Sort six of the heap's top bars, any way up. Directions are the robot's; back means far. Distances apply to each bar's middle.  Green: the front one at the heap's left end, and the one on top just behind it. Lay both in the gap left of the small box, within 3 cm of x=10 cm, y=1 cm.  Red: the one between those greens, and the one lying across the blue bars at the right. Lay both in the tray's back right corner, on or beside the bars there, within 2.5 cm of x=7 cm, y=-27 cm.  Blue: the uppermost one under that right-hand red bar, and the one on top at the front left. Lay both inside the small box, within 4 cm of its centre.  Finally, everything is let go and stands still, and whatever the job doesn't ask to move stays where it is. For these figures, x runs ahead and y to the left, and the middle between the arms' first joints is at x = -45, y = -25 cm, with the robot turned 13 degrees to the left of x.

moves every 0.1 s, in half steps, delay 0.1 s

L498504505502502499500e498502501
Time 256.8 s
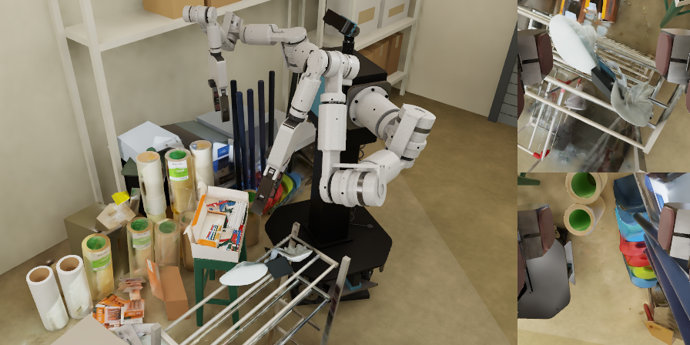C534 R457757741504600499469503595101e462696806 L503722534469595490535521591102e550687505

L491514519502508495500e493506508
L483526543504516489500e483510515
L475540565508524485500e475518523
L470552582512530483500e470526530
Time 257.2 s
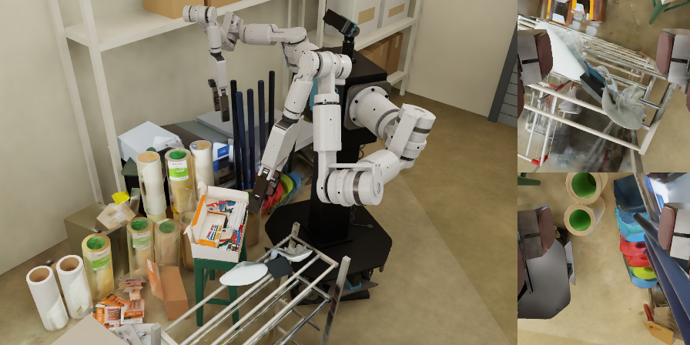C534 R457757741504600499469503595101e462696806 L500726541473596497545516588102e548688507

L465562596513534481500e466530536
L462572604515536480500e464534541
L461580609516538482500e464538546
L459588610517538483500e464542550
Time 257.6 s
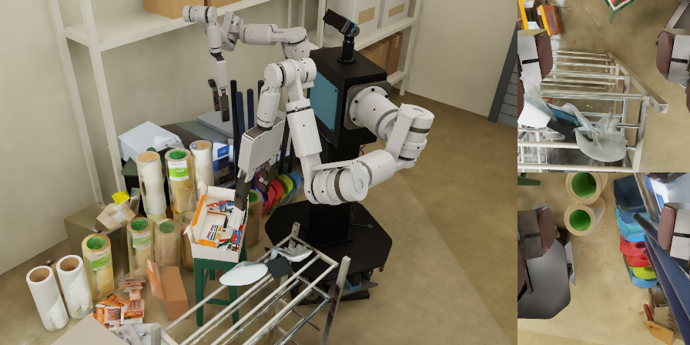C534 R457757741504600499469503595101e462696806 L492739562487598513568499574102e541695514

L459596605517536485500e466544554
L459602601516534486500e469546556
L460606594513532490500e472544557
L464606583510528493500e477542555
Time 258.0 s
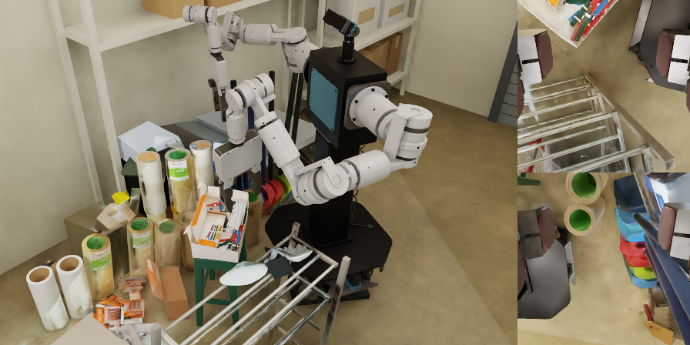C534 R457757741504600499469503595101e462696806 L483759584502596527584484552102e534704525

L469606570509526496500e482542551
L473600557505524497500e485538549
L479590545504520498500e487532544
L485576534502516499500e492526535
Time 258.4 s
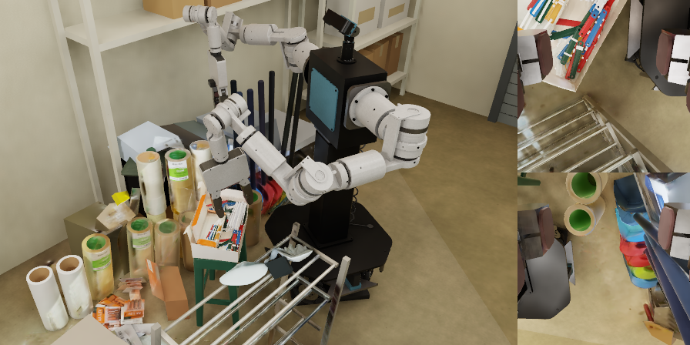C534 R457757741504600499469503595101e462696806 L476779599510594532592479534102e531711535

L490558522500512500500e496520524
L494534511500506500500e498512514
L499512503e500506504
hold
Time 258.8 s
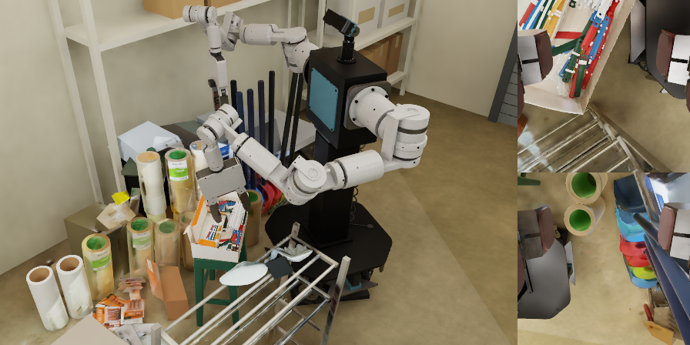C534 R457757741504600499469503595101e462696806 L474789603512594533594478527102e529715540

hold
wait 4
L500500500502528510469
L500500500508558521469
L500502500506536513510
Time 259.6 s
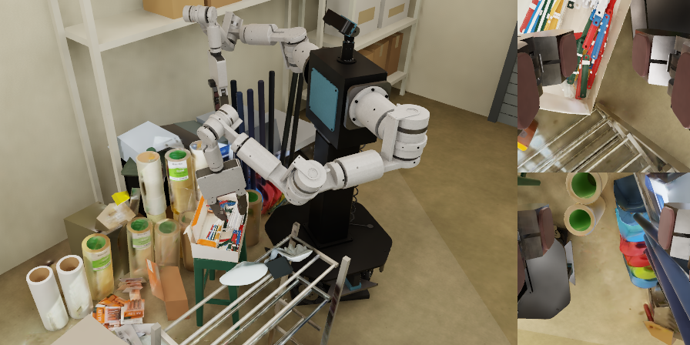C534 R457757741504600499469503595101e462696806 L474790603512594532598483512067e529715540

L499500498501506502500
hold
hold
hold
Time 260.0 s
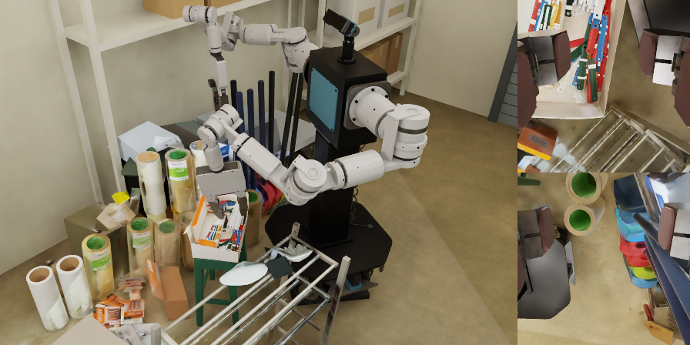C534 R457757741504600499469503595101e462696806 L474790603512594533599487502072e530714539

hold
hold
hold
hold
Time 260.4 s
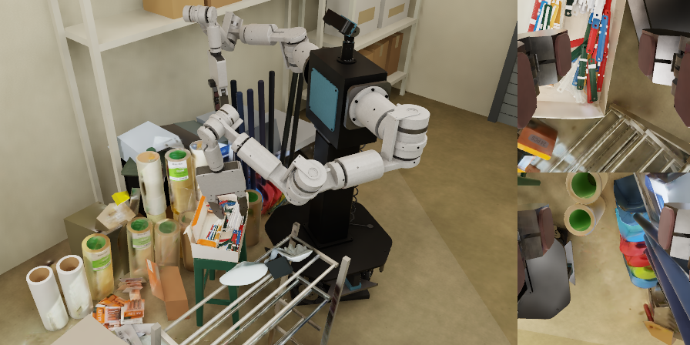C534 R457757741504600499469503595101e462696806 L474790603512594533599487502070e530714539

hold
hold
hold
hold
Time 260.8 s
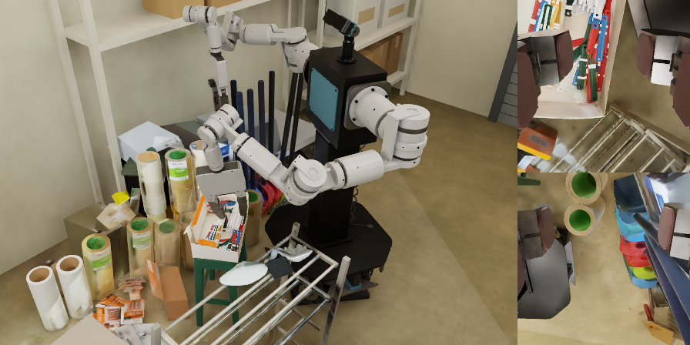C534 R457757741504600499469503595101e462696806 L474790603512594533599487502069e530714539

hold
hold
hold
hold
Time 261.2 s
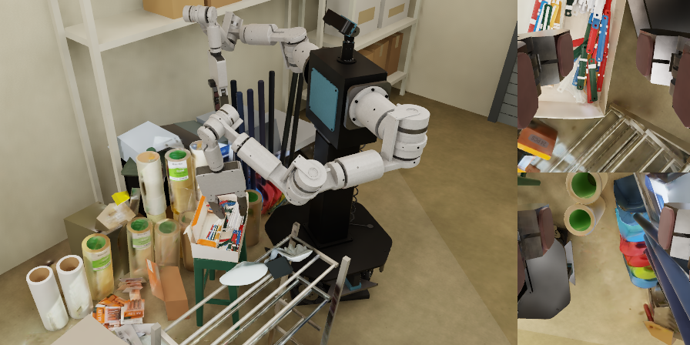C534 R457757741504600499469503595101e462696806 L474790603512594533599487502070e530714539

hold
hold
hold
hold
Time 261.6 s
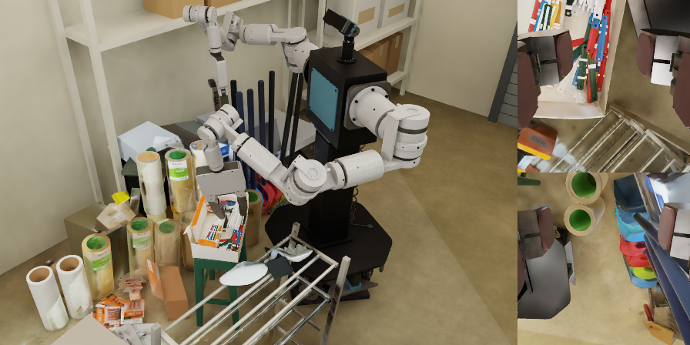C534 R457757741504600499469503595101e462696806 L474790603512594533599487502071e530714539

hold
hold
hold
hold
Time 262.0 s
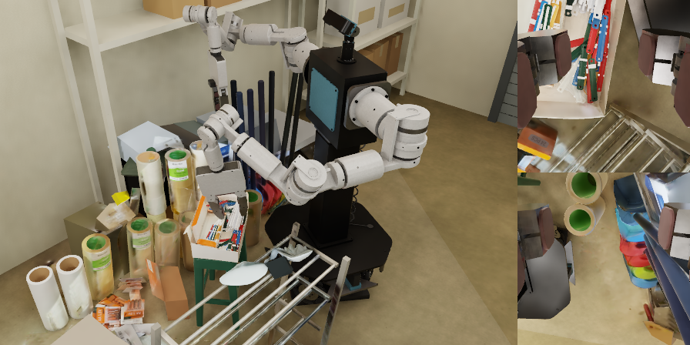C534 R457757741504600499469503595101e462696806 L474790603512594533599487502073e530714539

hold
hold
hold
hold
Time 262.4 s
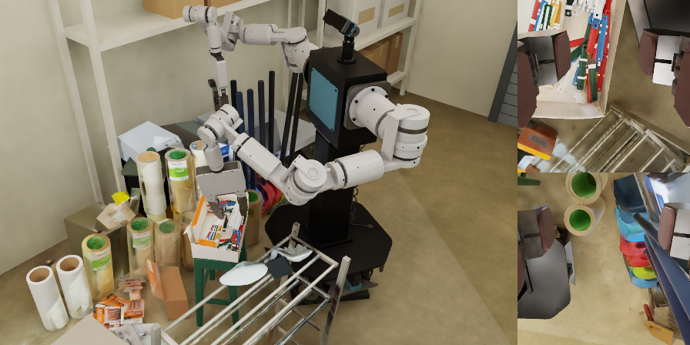C534 R457757741504600499469503595101e462696806 L474790603512594533599487502072e530714539

hold
hold
hold
hold
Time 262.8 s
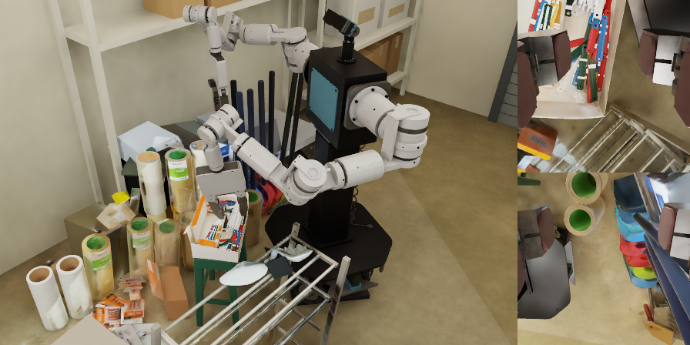C534 R457757741504600499469503595101e462696806 L474790603512594533599487502071e530714539

hold
hold
hold
hold
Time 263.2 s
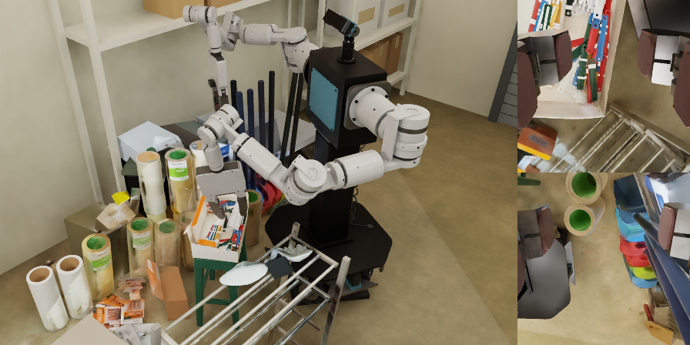C534 R457757741504600499469503595101e462696806 L474790603512594533599487502070e530714539

hold
hold
hold
hold
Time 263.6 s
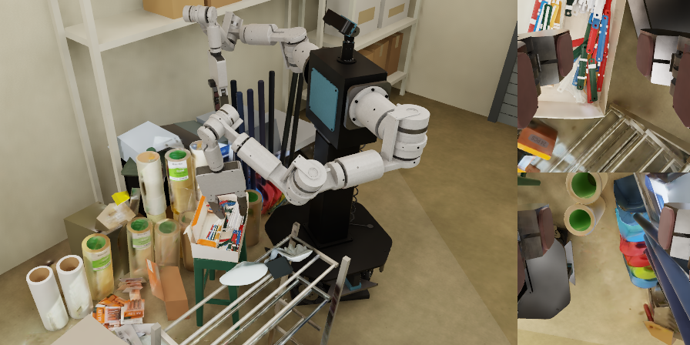C534 R457757741504600499469503595101e462696806 L474790603512594533599487502070e530714539

hold
hold
hold
hold
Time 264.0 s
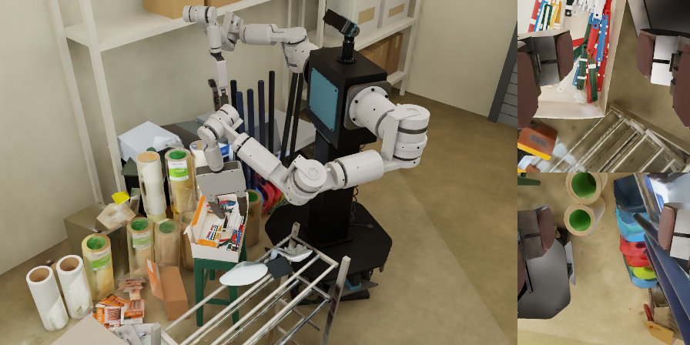C534 R457757741504600499469503595101e462696806 L474790603512594533599487502071e530714539

hold
hold
L509542505e510532502
L534626517e536602510
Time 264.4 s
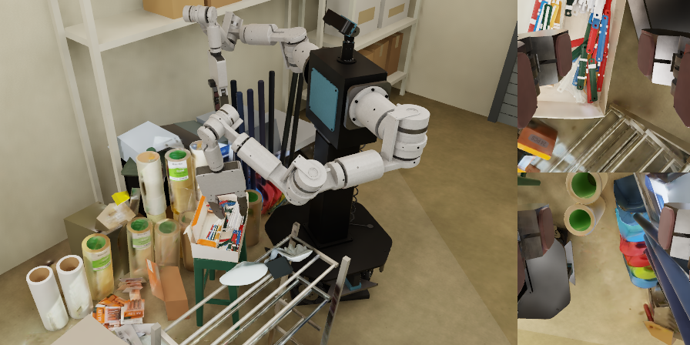C534 R457757741504600499469503595101e462696806 L474791603512594533599487502072e531717540

L565682529e564650519
L564650532e560624520
L535568519e529556511
L510514507
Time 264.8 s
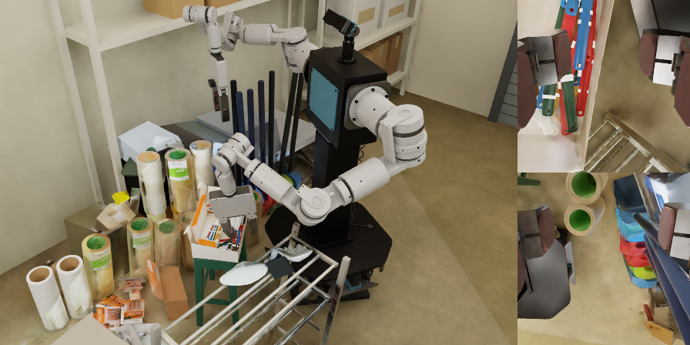C534 R457757741504600499469503595101e462696806 L483819608512594532599486502073e540738542

hold
hold
hold
hold
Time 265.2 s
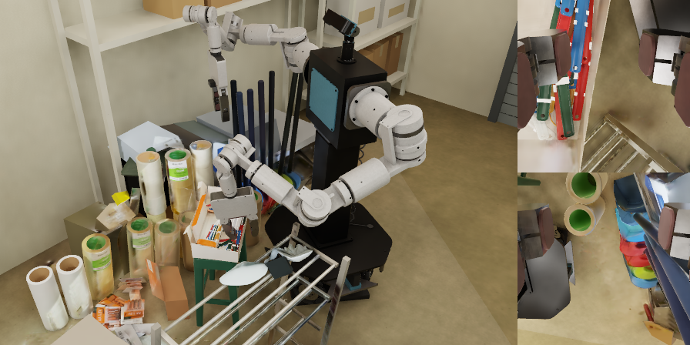C534 R457757741504600499469503595101e462696806 L484820608512594532599486502071e540739543

hold
hold
hold
hold
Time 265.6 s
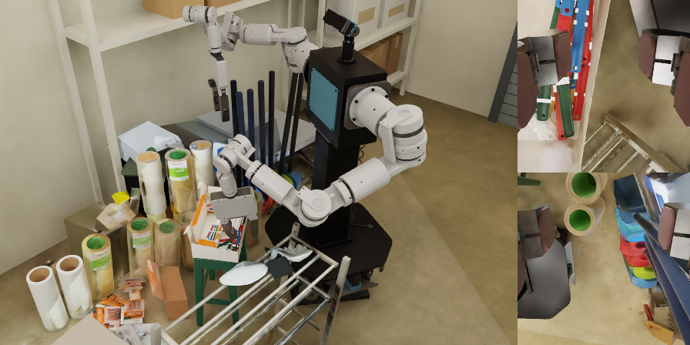C534 R457757741504600499469503595101e462696806 L484820608512594532599486502070e540739543

hold
hold
hold
hold
